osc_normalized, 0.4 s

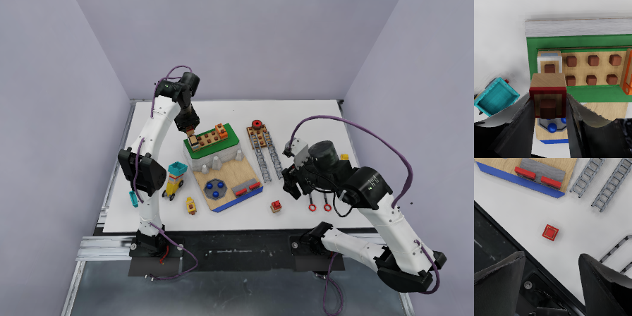R 143 -170 281, 50 49 -71, 70 -72 0, 52. L 405 189 216, 37 14 -92, 43 -90 3, 31. Camera -173 14 950, 51 -2 -86, -1 -100 1

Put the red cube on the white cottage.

[0.000, 0.000, 0.000, 0.000, 0.000, 0.000, -0.15, -0.004, 0.001, -0.059, 0.006, 0.029, 0.004, 0.61]
